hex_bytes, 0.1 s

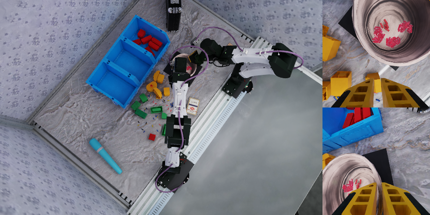R 169 1225 528, -65 72 26, 62 30 72, 6. L 102 1205 381, 8 96 27, 98 -12 16, 10. Camera 1290, 1 98 20, 100 -1 0

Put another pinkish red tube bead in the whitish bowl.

800800800800800800FB76E87F28168117A5A0DE8B
